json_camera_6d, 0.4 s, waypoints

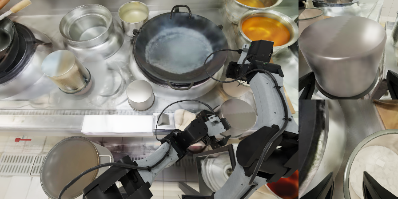R 395 -131 662, 21 -19 96, 96 25 -16, 41. L 289 104 575, 91 -22 36, 36 84 -41, 97. Camera 709, -5 -42 -91
{"right": {"position": [0.395, -0.131, 0.662], "rotation": [0.205, -0.950, -0.235, 0.955, 0.246, -0.164], "gripper": 0.041}, "left": {"position": [0.289, 0.104, 0.575], "rotation": [0.211, -0.502, -0.839, 0.365, 0.836, -0.409], "gripper": 0.097}}

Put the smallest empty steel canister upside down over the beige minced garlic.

{"right": {"position": [0.395, -0.130, 0.663], "rotation": [0.205, -0.950, -0.234, 0.955, 0.246, -0.164], "gripper": 0.000}, "left": {"position": [0.289, 0.104, 0.575], "rotation": [0.210, -0.502, -0.839, 0.365, 0.837, -0.409], "gripper": 0.098}}
